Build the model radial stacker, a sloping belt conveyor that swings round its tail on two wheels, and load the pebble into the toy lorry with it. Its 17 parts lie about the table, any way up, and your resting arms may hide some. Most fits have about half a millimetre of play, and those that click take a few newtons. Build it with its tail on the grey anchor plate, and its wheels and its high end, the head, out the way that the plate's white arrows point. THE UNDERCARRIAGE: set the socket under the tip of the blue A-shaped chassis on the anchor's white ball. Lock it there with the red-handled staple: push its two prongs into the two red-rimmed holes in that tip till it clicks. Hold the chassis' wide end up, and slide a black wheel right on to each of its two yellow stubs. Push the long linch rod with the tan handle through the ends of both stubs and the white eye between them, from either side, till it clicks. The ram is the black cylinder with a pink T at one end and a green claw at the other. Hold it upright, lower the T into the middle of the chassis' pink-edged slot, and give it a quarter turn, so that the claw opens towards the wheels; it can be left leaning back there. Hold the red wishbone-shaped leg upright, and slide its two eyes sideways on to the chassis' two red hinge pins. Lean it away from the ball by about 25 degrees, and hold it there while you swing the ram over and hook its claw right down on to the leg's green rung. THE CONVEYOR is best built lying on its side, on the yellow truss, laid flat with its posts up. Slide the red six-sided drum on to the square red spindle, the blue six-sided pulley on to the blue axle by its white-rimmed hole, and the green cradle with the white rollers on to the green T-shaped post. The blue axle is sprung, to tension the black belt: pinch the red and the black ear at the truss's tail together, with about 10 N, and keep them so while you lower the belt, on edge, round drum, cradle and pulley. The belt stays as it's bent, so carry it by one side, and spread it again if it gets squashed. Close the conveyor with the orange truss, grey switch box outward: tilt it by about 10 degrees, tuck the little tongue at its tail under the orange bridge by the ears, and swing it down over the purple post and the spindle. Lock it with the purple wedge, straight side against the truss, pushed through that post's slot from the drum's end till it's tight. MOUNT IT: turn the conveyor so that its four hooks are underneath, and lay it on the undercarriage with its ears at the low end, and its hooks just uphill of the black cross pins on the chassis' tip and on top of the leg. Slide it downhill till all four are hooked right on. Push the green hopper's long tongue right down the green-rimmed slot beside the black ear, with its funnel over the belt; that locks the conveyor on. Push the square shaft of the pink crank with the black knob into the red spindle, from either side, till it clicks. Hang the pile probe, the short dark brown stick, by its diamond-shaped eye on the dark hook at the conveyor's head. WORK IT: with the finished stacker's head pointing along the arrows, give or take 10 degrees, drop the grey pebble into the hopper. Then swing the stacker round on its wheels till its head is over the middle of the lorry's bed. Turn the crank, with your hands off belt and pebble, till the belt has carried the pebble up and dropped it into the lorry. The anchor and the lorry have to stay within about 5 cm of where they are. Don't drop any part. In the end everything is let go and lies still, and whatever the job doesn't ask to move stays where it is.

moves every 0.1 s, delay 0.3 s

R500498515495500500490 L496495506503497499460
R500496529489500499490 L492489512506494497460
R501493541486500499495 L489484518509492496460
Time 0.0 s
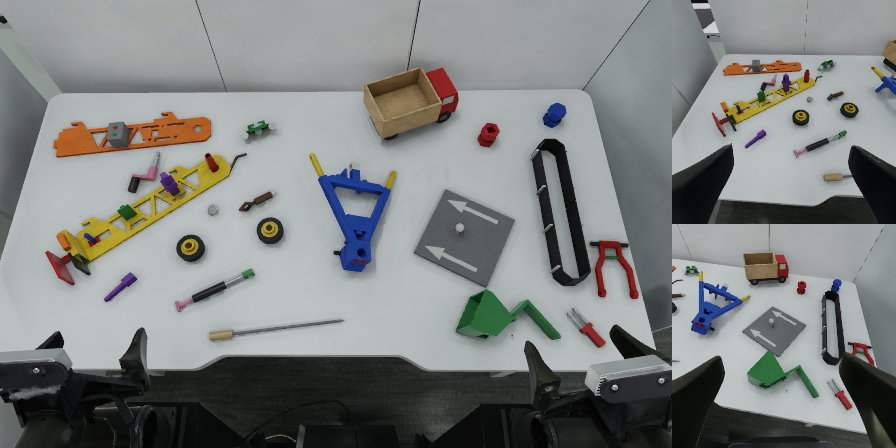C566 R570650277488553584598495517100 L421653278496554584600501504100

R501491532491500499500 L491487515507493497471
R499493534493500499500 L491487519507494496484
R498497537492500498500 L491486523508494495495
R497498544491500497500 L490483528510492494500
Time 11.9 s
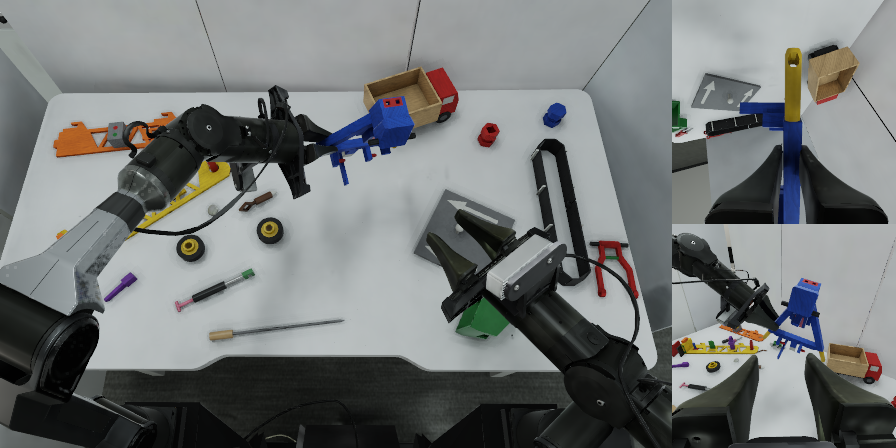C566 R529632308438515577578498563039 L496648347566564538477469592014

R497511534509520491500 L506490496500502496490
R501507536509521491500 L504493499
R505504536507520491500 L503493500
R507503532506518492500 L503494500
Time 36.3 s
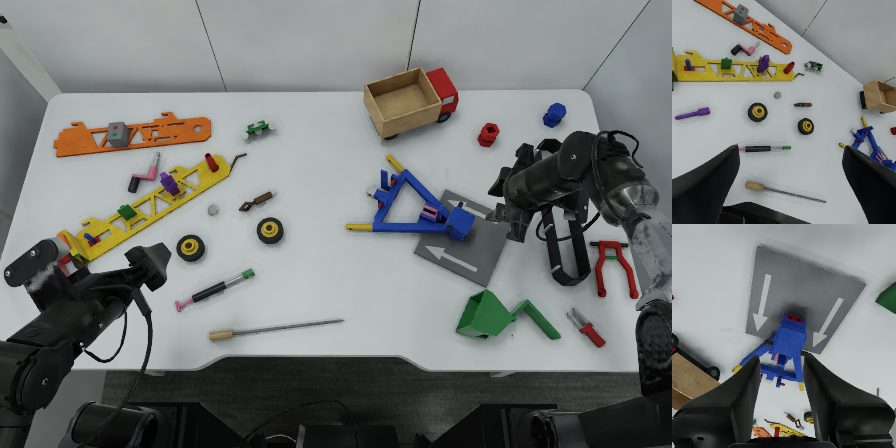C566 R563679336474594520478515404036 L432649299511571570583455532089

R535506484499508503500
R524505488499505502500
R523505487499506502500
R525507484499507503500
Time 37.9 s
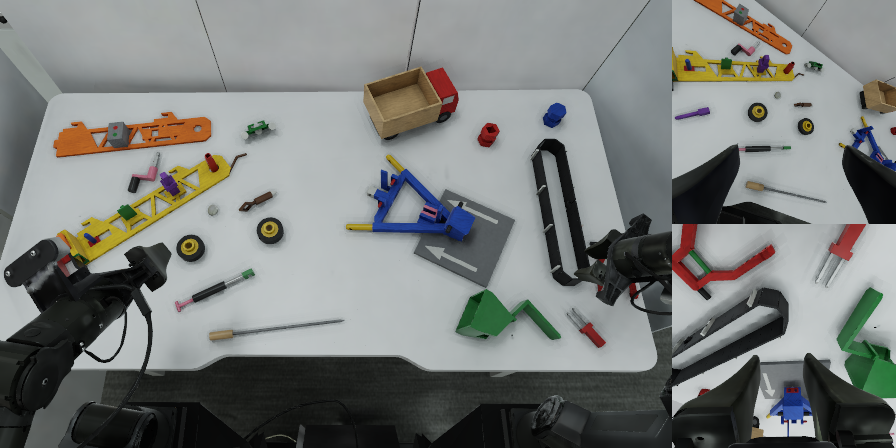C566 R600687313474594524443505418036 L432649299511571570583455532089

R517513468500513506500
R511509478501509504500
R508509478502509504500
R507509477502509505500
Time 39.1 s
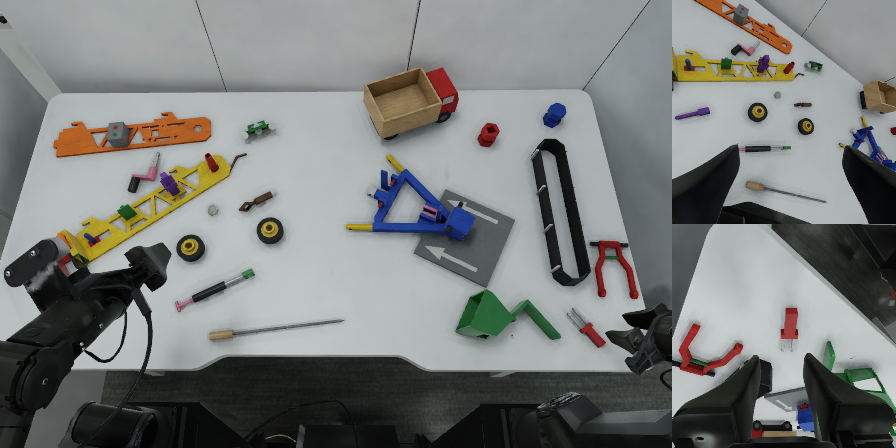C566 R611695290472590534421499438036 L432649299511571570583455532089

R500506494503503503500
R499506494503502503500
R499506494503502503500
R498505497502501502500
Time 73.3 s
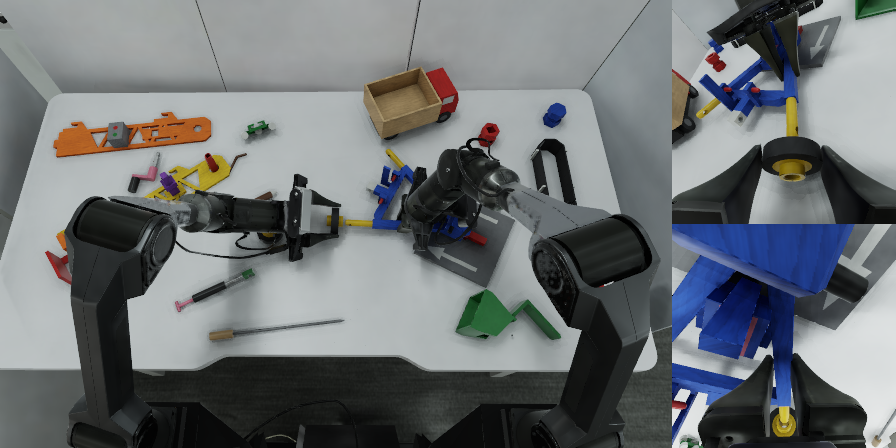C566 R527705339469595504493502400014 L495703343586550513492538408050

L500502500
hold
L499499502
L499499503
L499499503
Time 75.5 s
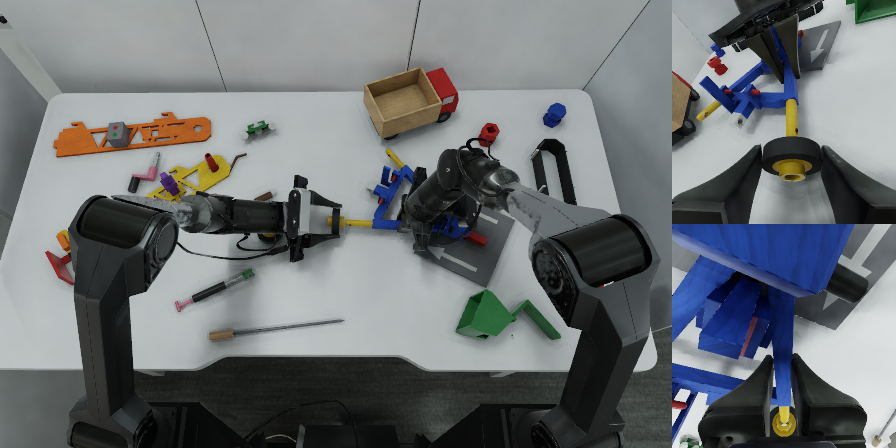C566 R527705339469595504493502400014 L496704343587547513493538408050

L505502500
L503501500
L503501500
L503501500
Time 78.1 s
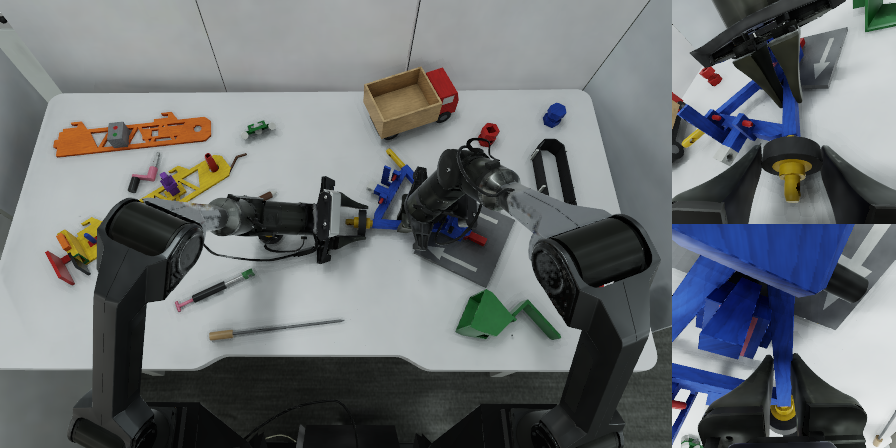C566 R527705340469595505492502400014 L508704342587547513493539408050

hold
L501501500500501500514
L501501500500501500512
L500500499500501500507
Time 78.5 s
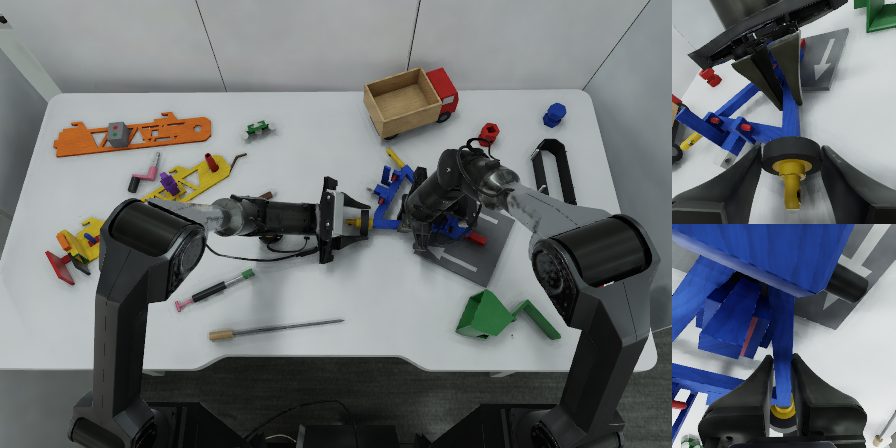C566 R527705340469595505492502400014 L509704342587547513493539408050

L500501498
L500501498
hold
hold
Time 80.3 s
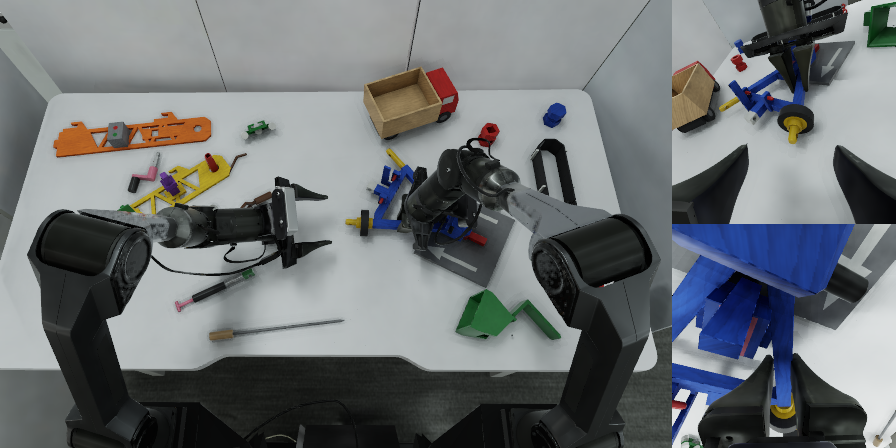C566 R527705340469595505492502400014 L490694339586545524510532406073

L464497486491478493500
L465500486491478494500
L466504486491477495500
L467506487491477495500
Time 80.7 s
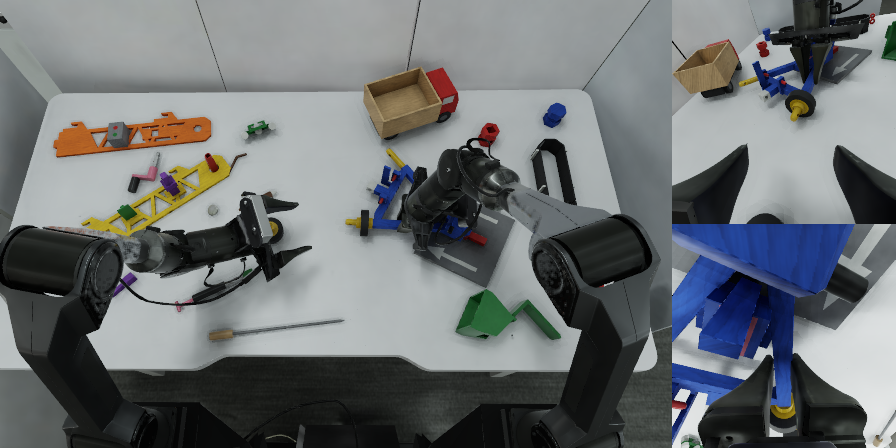C566 R527705340469595505492502400014 L478693334582544538533520407073

L468509491492477496500
L471510494493479497500
L477508497496484499500
L482509503497487500500
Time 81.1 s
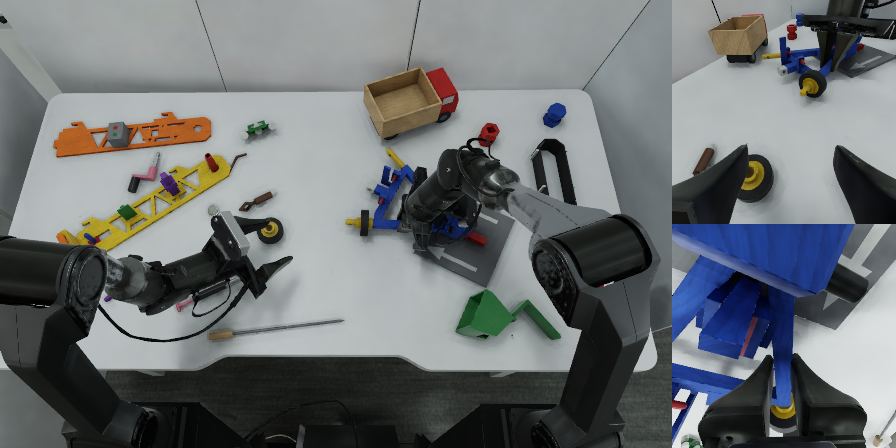C566 R527705340469595505492502400014 L468695328573546551555506417073

L486510506498490500500
L488510507499491500500
L490508506499493500500
L492507505500494501500
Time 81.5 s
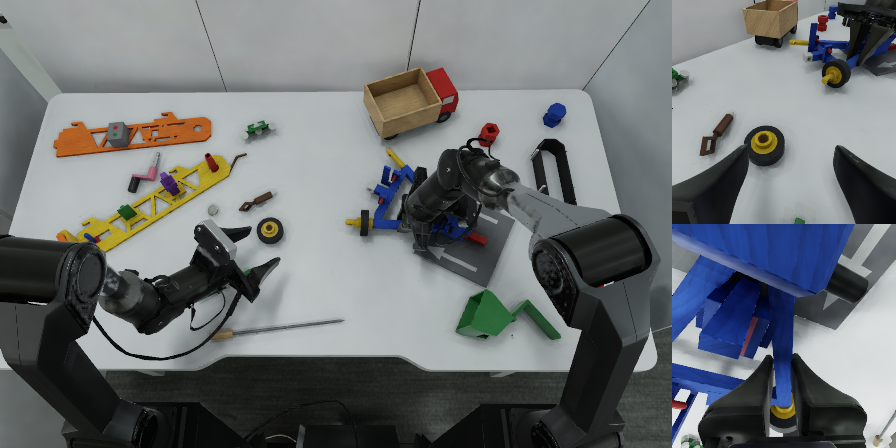C566 R527705340469595505492502400014 L462698327564548560569500427073

L493506505500495501500
L493506505500495501500
L493505506500495500500
L495503505500496500500
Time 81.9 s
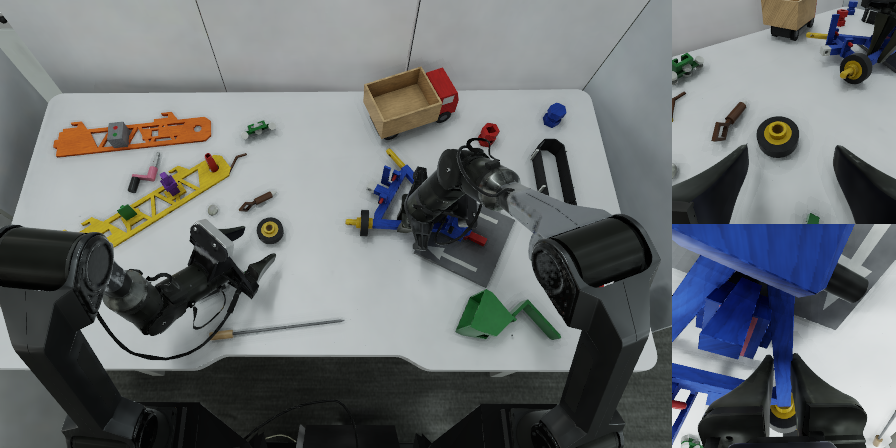C566 R527705340469595505492502400014 L459701329559549564574499433073

L497501504
L499499503
L500499502
L500499502
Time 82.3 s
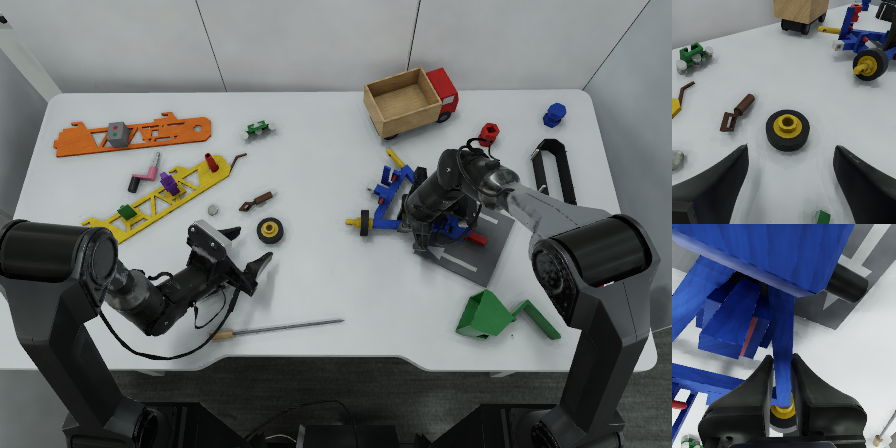C566 R527705340469595505492502400014 L457703330556550566577498437073

L499499502
hold
hold
hold
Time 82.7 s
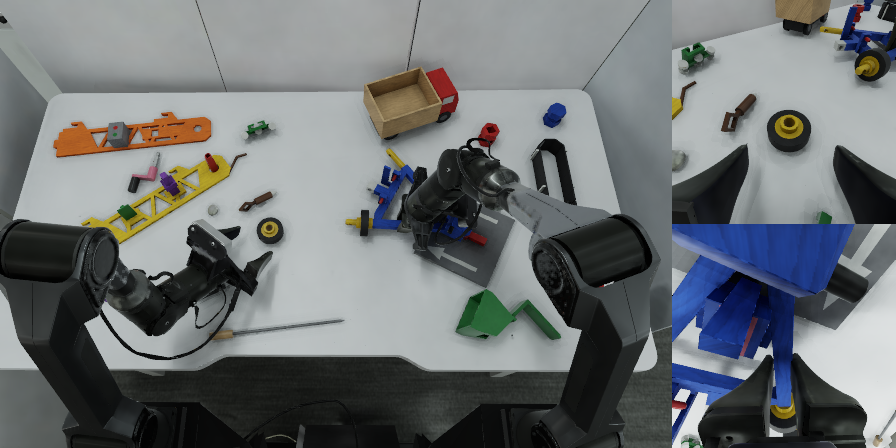C566 R527705340469595505492502400014 L457703330555550567578498437073

hold
hold
hold
L505504507501501500500
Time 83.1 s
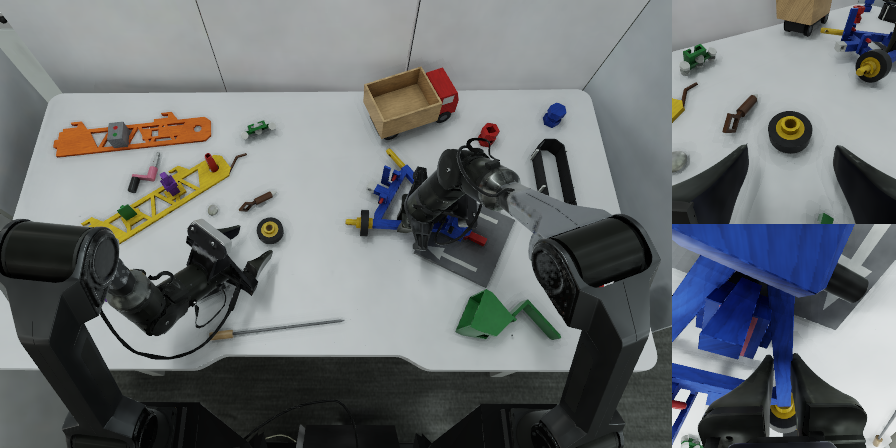C566 R527705340469595505492502400014 L457703330555550567578498437073

L510507513
L510507512
L510507511
L508507509
L508507508
L506506506
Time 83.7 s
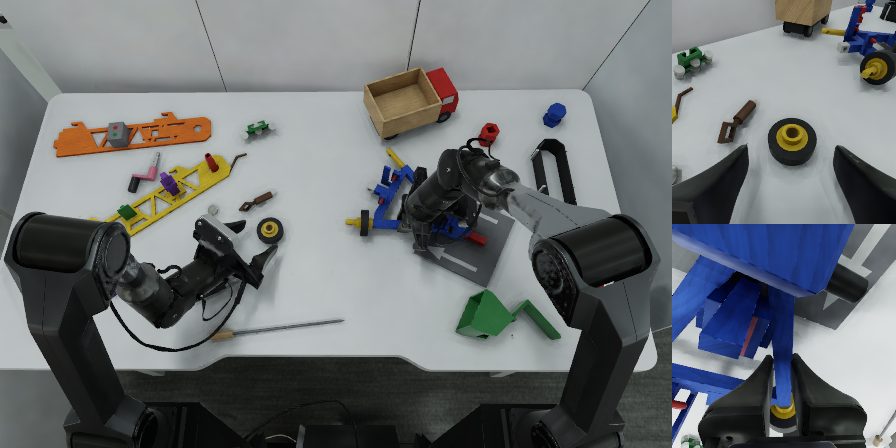C566 R527705340469595505492502400014 L459705334556549567577499437073

L505506505
L505506504
L505507504
L504507503
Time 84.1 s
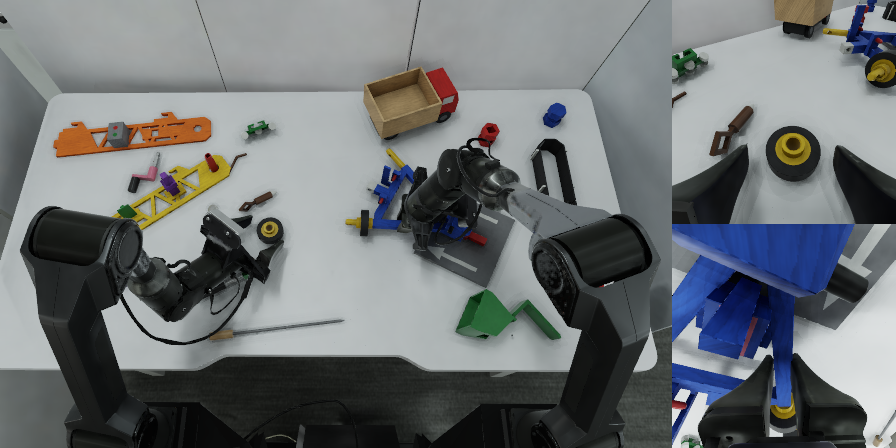C566 R527705340469595505492502400014 L462706337556548568577500436073

L503506502
L503506501
L502505500498500500485
L501505499498500500485
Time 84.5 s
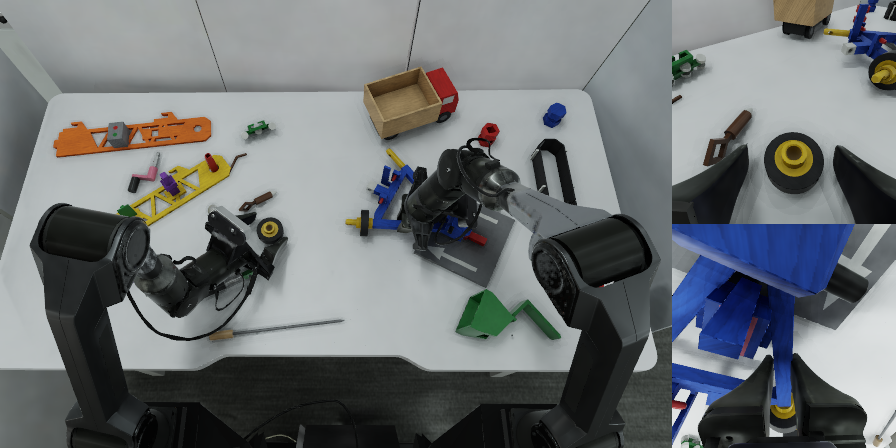C566 R527705340469595505492502400014 L463707339556547568577500436073

L500504498498500500491
L500502499
L500502499
hold
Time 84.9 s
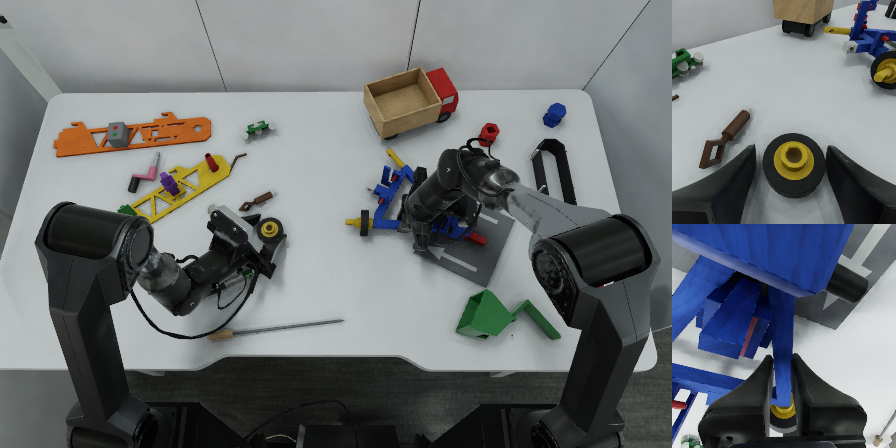C566 R527705340469595505492502400014 L464708339556548568577500436059

L500502499499500500460
L500502498499500501460
L500501499499500501460
L500501499499501501460
L500501499499500501460
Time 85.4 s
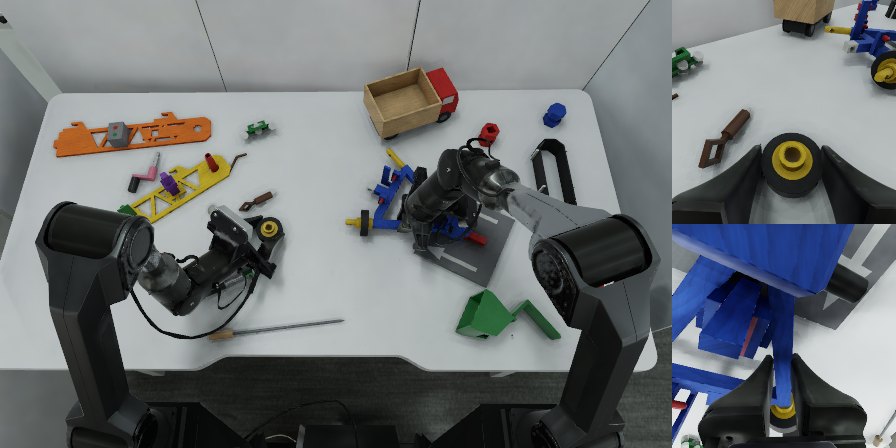C566 R527705340469595505492502400014 L464708339556548568577500436050

hold
hold
hold
L500501498
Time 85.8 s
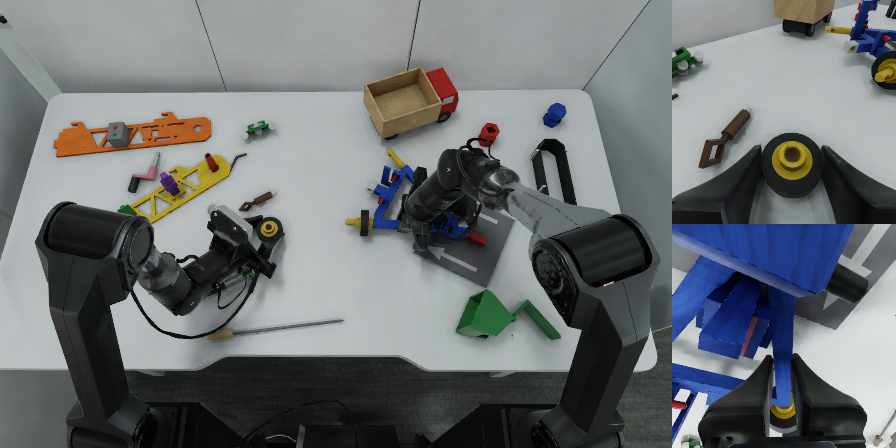C566 R527705340469595505492502400014 L464708339556548568577500436050

L500501498
hold
hold
hold
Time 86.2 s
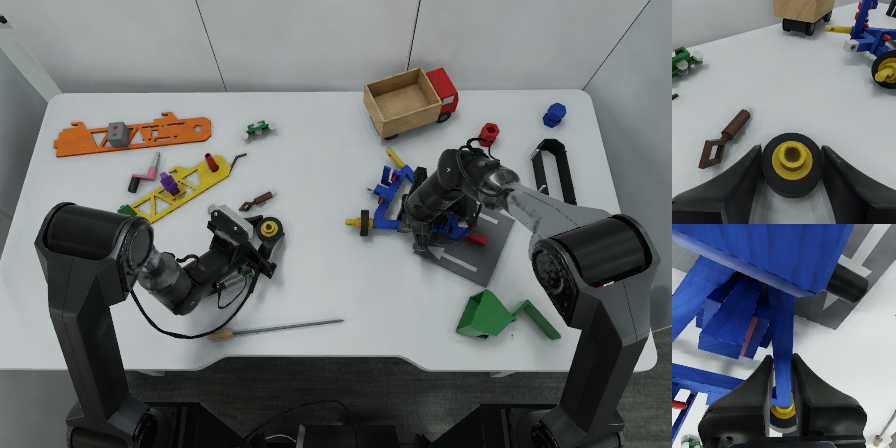C566 R527705340469595505492502400014 L464708339556549567577500436050

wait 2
R500500494500494501490 L500487499
R500500489500488501490 L500473500
R500500485500484501490 L494461504500496499490
R501500485500484501490 L488455507500491497490
R501500488501487501490 L487462508501490497490
R502500488501487501490 L485467516499486496490
R503500487501486501490 L482468525498481494490
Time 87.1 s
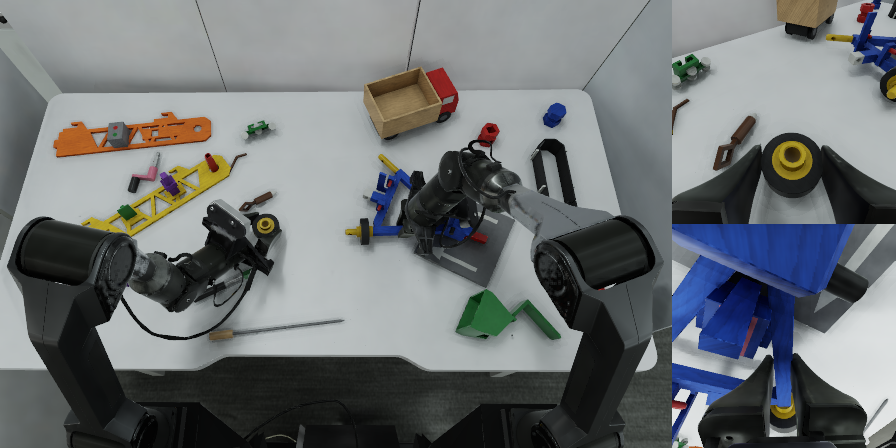C566 R527705336468595501505502400014 L462701339553551568579500438050

R502501490500489500490 L486474523498484494490
R502500491500491500490 L489474531498483492490
R502500492500491501490 L491474537497482491490
R502500492500492501490 L495473544495480489490
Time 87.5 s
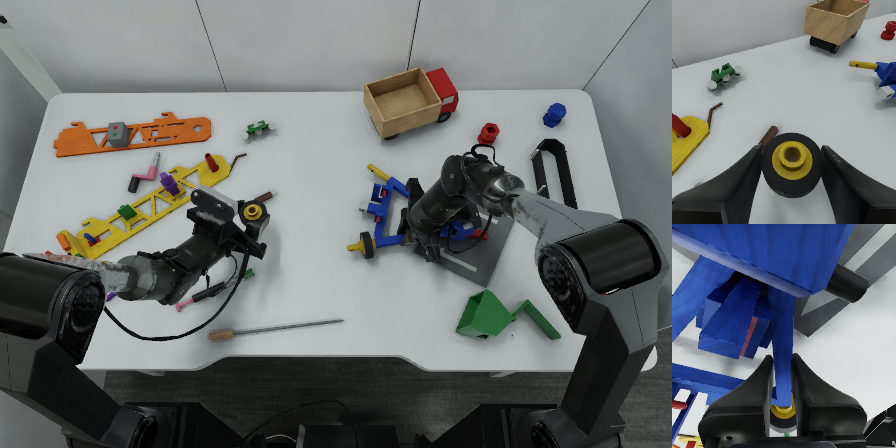C566 R527704332468595497520503402014 L457693342543554573587496451050

R502500494500494500490 L497474547494479487490
R501500497500497500490 L503479546493480486490
L506485545492481485490
L511492542490483484490
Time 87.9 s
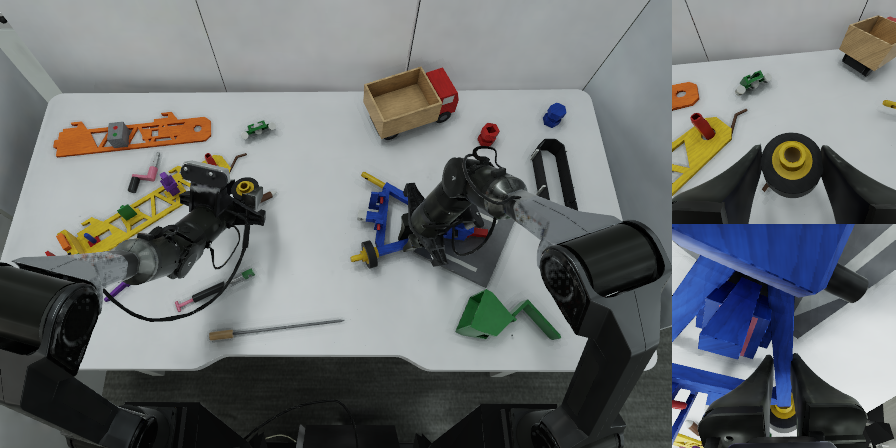C566 R528704330468594494529504404014 L455688352532557576594487470050

L514496541489484484490
L519498538488485483490
L521500536488485483490
L525503532487486483490
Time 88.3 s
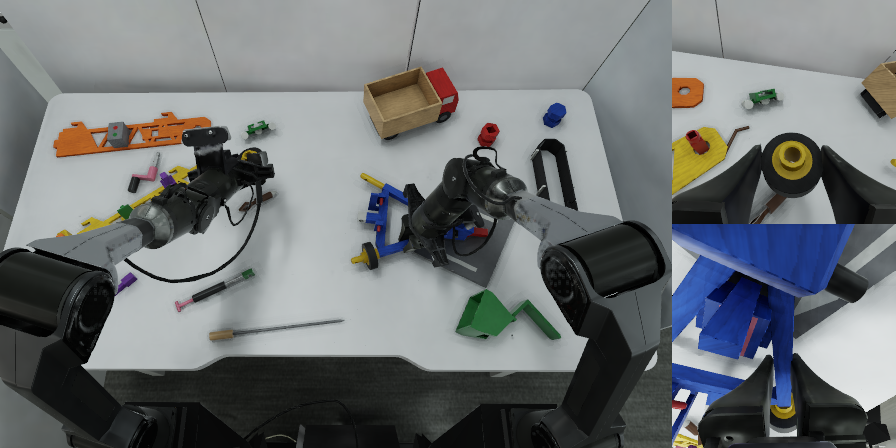C566 R528704329468594493530504405014 L458686365525562575595471492050

L527505530487487483490
L530508526486489483490
L532509523486490483490
L534511518485490484490
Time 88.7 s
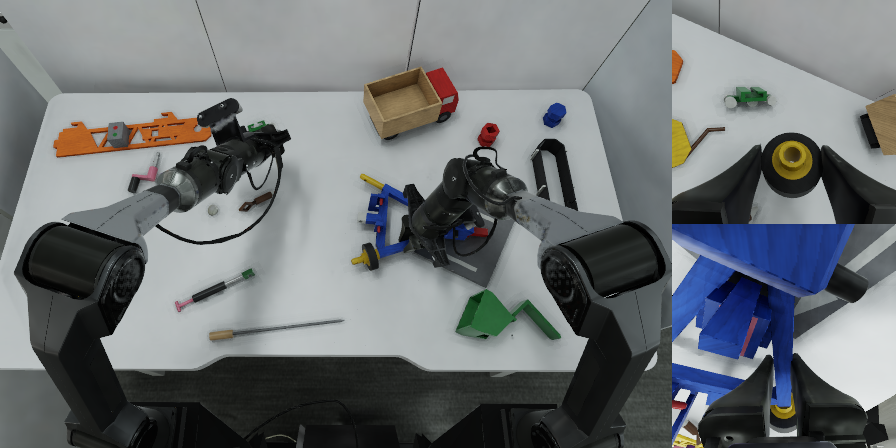C566 R528704329468594493531504405014 L465688374523570568589456515050

L535512514484491484490
L535512509483492484490
L535513506483492484490
L535512501483493485490
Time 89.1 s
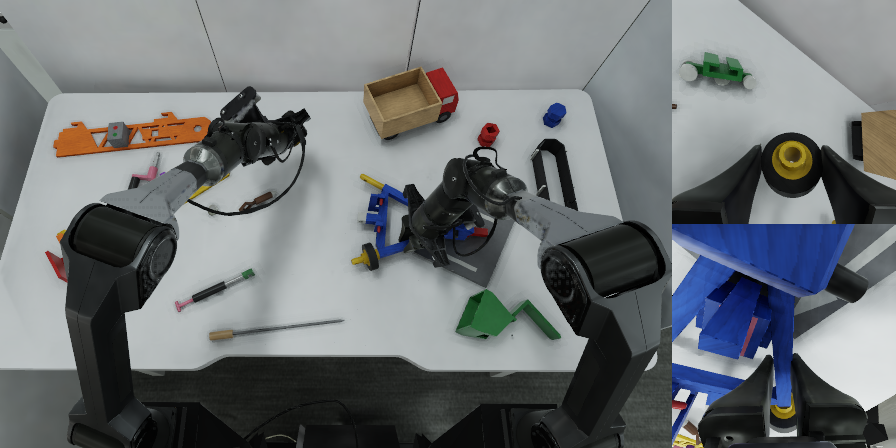C566 R528704329468594493531504405014 L476694379529578556578447534050

L535512498482493486490
L533511492481494486490
L532509489481495487490
L521503494488497491490
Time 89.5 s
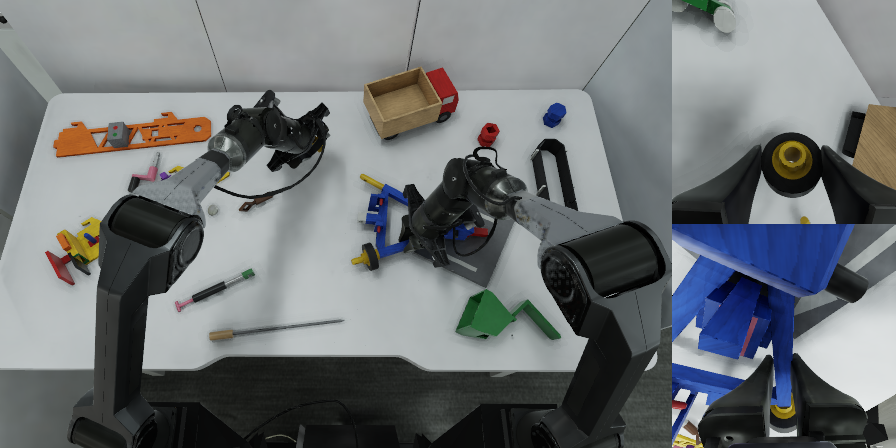C566 R528704329468594493531504405014 L488700379537584541566446552050

L517501492489497492490
L515499492489497493490
L515498492489497493490
L511497496493498495490
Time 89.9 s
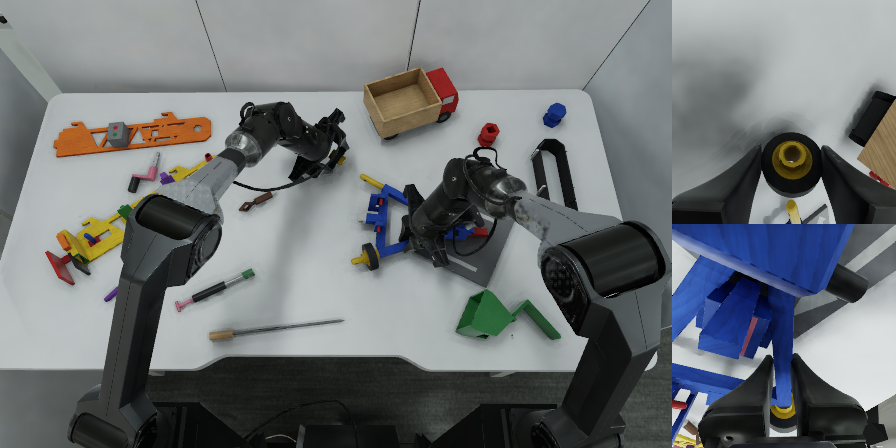C566 R528704329468594493531504405014 L497704374545586524558452565050

L508496496494498495490
L506495497495498496490
L505495497496498496490
L505495498496498496490
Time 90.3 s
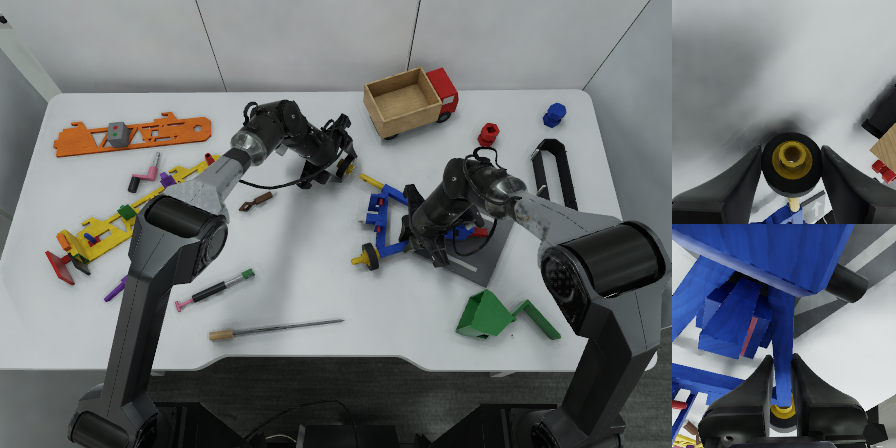C566 R528704329468594493531504405014 L501705370549586514555457572050

L505495499496498497490
L504495498496498497490
L504495498496498497490
L504495501498498497490
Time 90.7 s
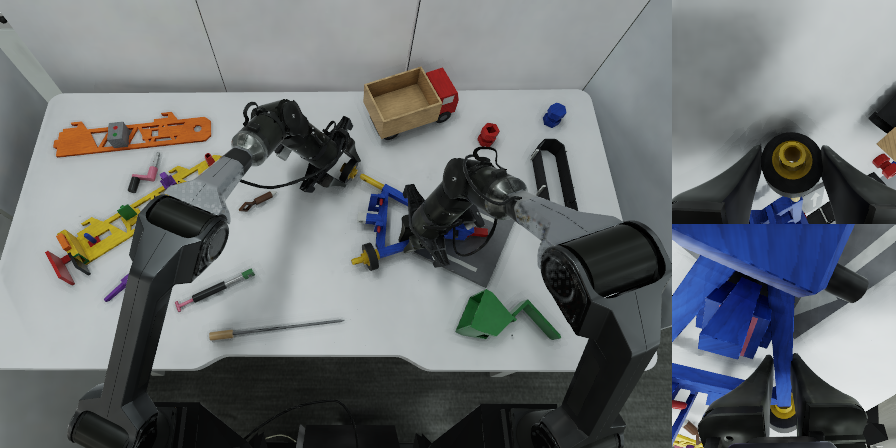C566 R528704329468594493531504405014 L503705367552585508552461576050

L503495503
L502495506
L501495507
L501495507
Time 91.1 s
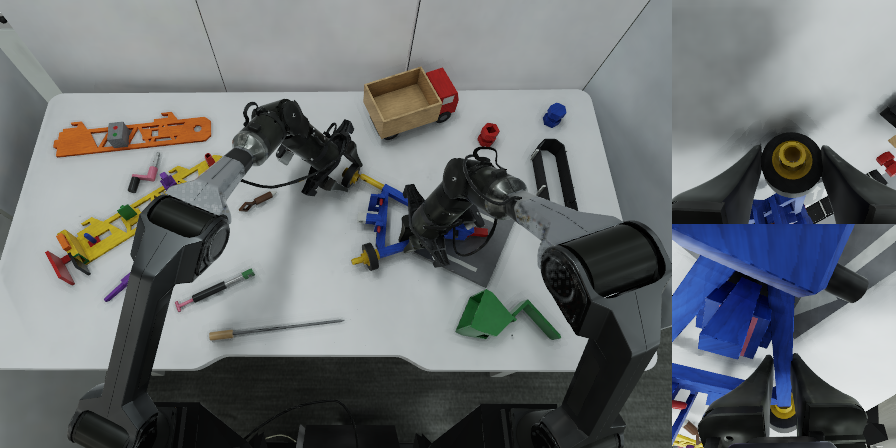C566 R528704329468594493531504405014 L503705364553585503551465579050

L501495507
L501496506
L500498505
L499499504
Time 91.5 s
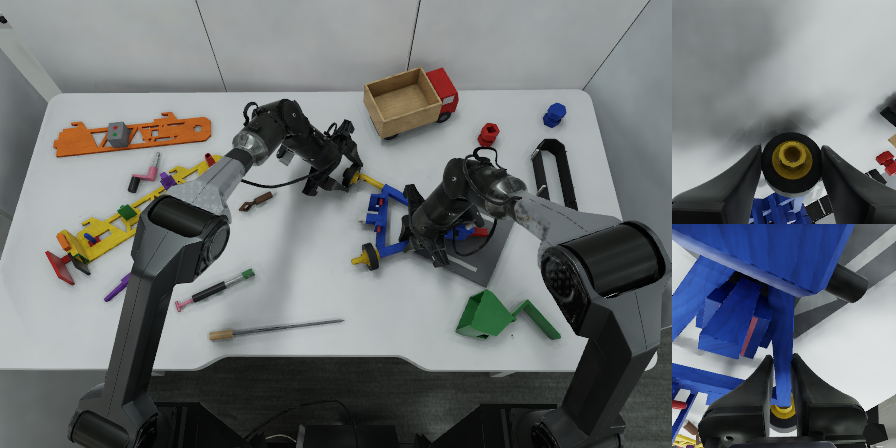C566 R528704329468594493531504405014 L504704364553584503551465579050

L499500502
hold
hold
L499499503
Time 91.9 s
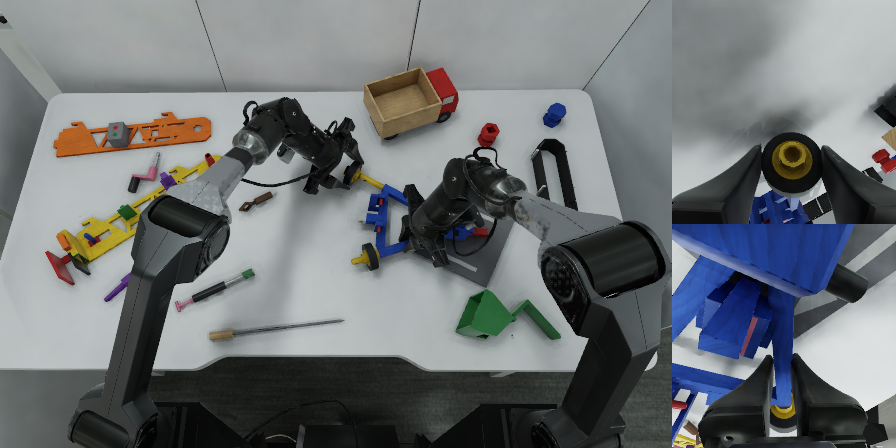C566 R528704329468594493531504405014 L504704365554584504550464579050

L499498505
L500498504
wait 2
L498501499
L498501498
L498501499
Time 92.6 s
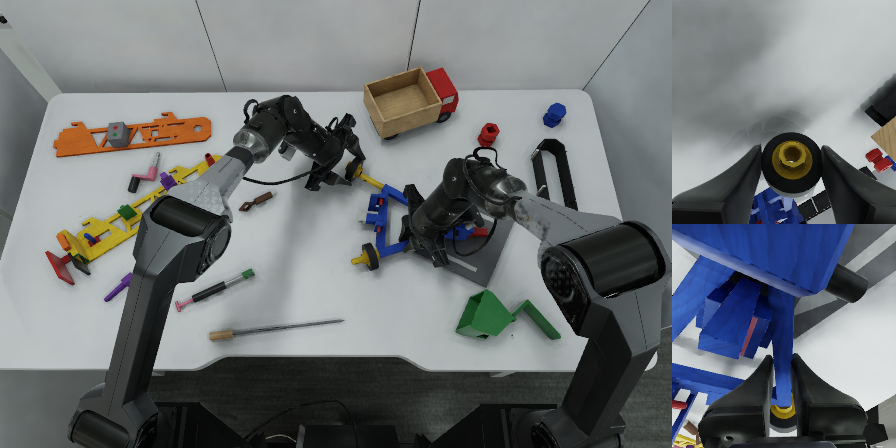C566 R528704329468594493531504405014 L505703367555583506549462579050

L498501499
L498501499
hold
hold
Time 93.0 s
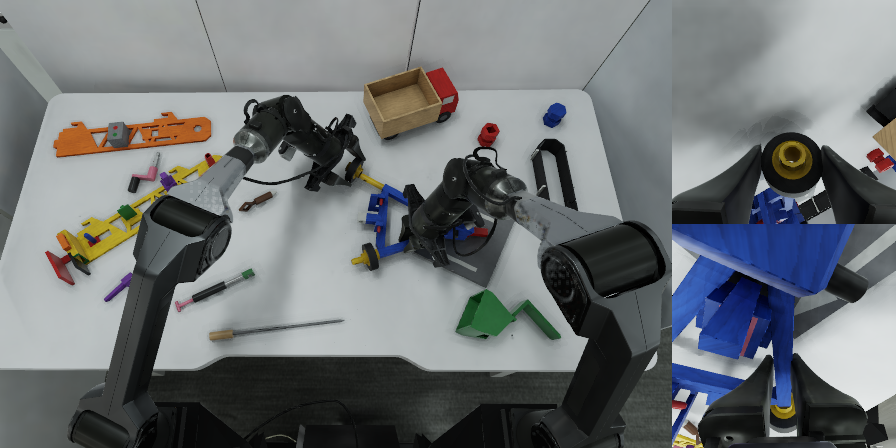C566 R528704329468594493531504405014 L505703366555584505549463579050

hold
L499501499
L500501498
L502501497
L505499497
L507498496
L509497497
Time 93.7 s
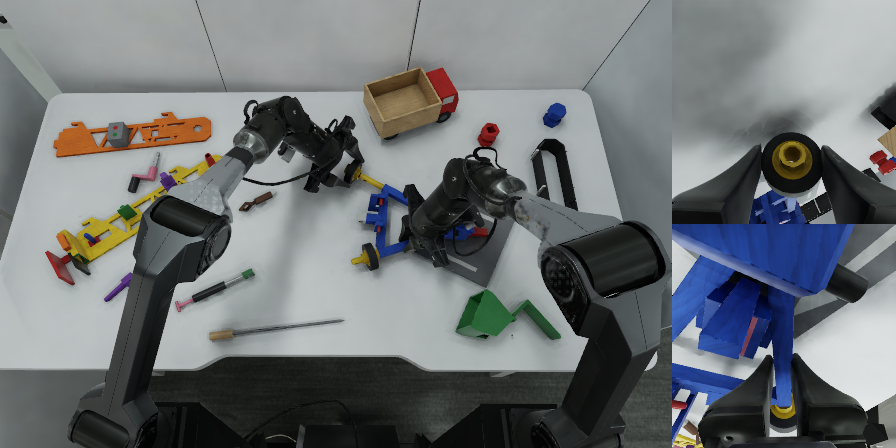C566 R528704329468594493531504405014 L504704366554584504550464579050

L511496497
L510495498
L509495499
L509495498
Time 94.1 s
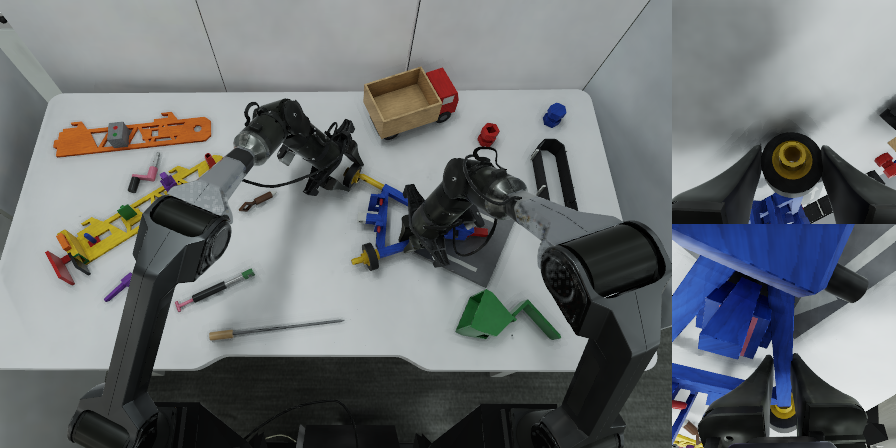C566 R528704329468594493531504405014 L504705365553584503550465579050

L509495498
L509495498
L509495498
L508495498
L508496498
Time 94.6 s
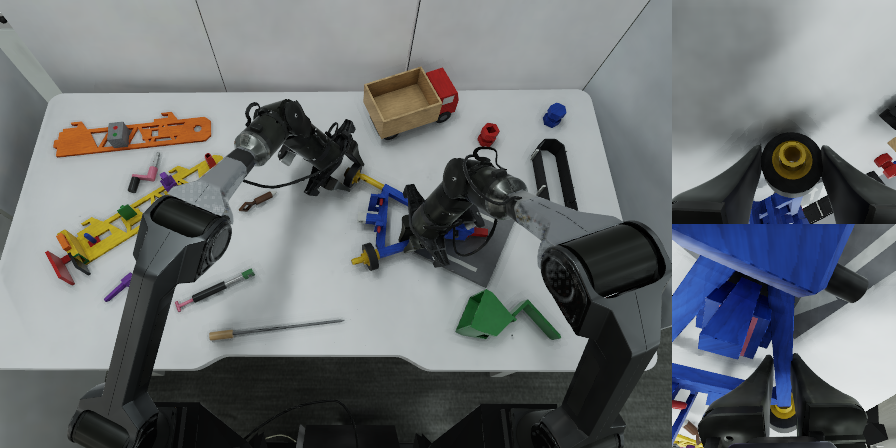C566 R528704329468594493531504405014 L504705365553585504550465579050

L507496498
L506497497
L506497497
L506497498
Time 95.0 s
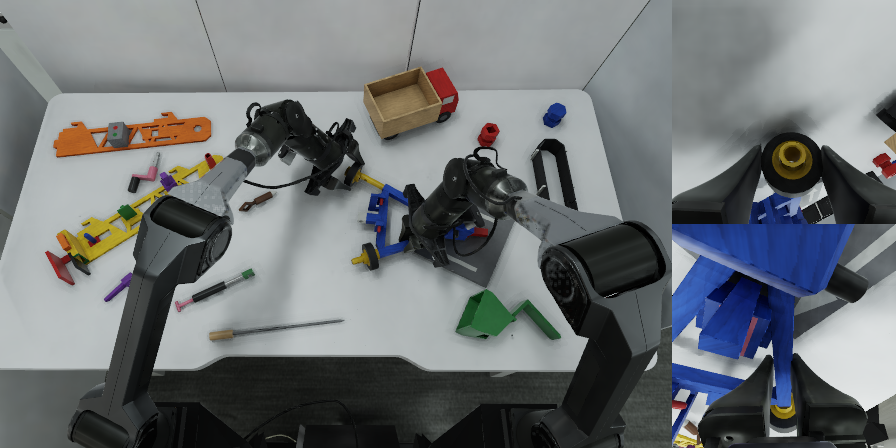C566 R528704329468594493530504405014 L505705365553585505549464579050

L505497497
L505497497
L505498498
L504498498
L504498498
L504498499
L504498499
L503498499
L503499498
L502499498
L502499498
L502499498
L502500498
L502500498
L502500498
L502499498
L502499498
L500499500
L497499502
L497500502
L494500503
L488503505
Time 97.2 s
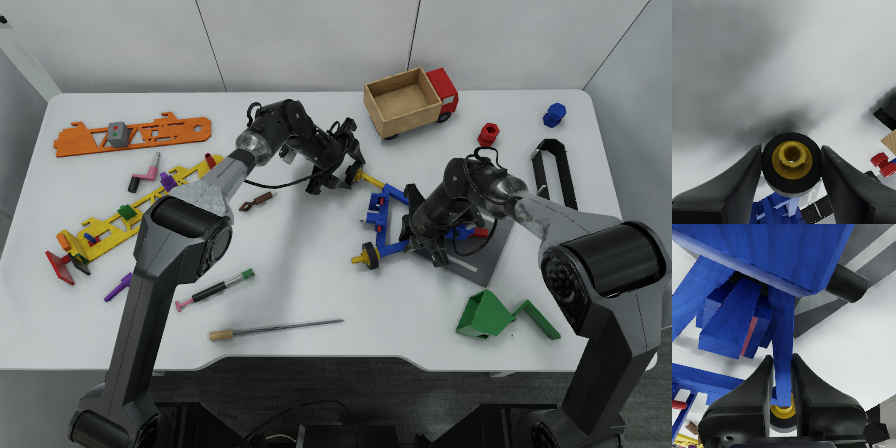C566 R528704329468594493530504405014 L505704366553585506549463579050

L479504512500497501490
L475504515501496502490
L475505515501496502490
L475505515501496502490
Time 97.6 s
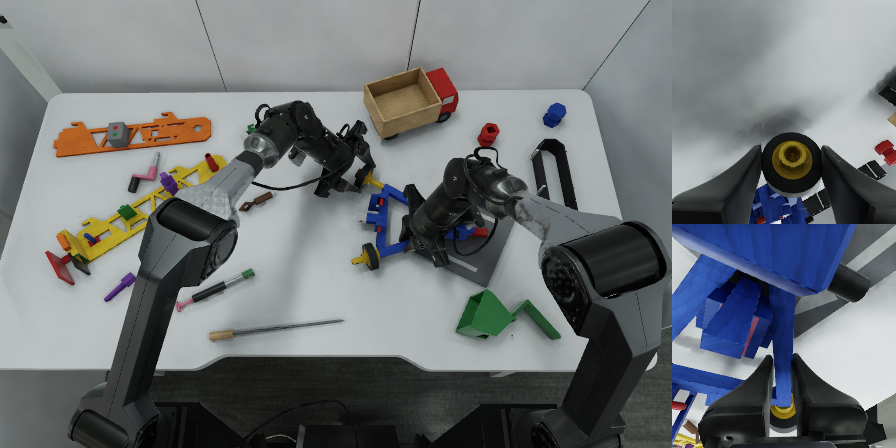C566 R528704329468594493531504405014 L510703363555583503551463578050

L475505515500496502490
L475505515500496502490
L478504513500497502490
L480504512501497502490
L487504508
L495504502
L499503499
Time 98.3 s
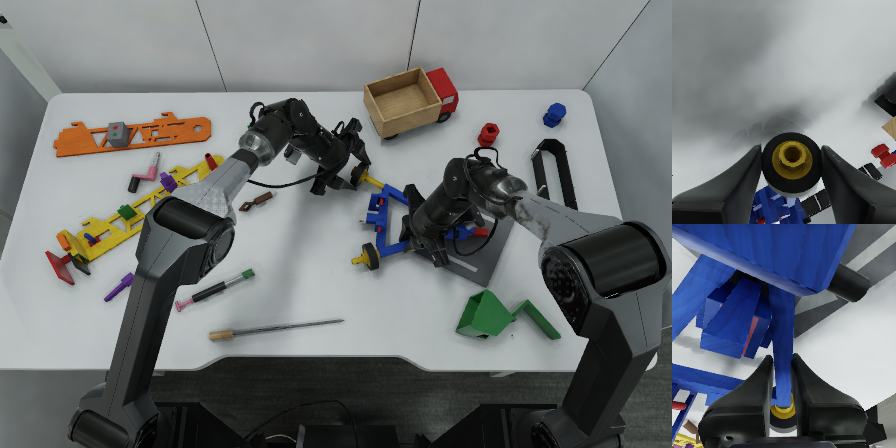C566 R528704329468594493531504405014 L507703365555583504549463579050

L502503498
L502503498
L502502498
L502502498
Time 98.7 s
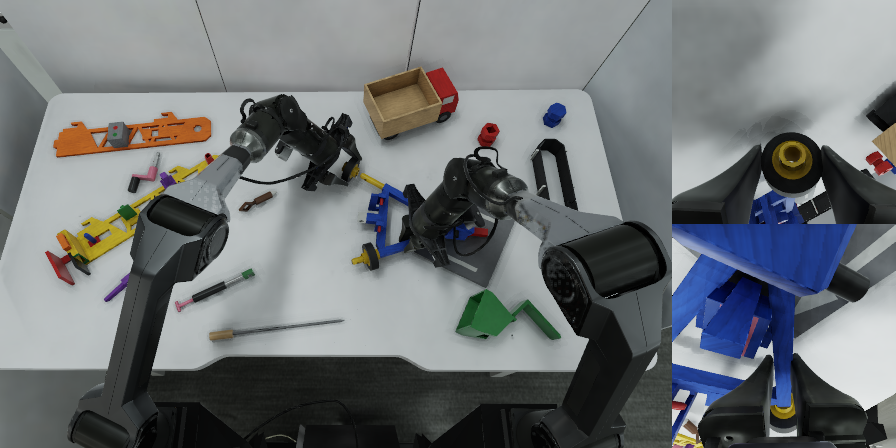C566 R528704329468594493531504405014 L503703367554584506549463579050

L501502499
hold
hold
hold
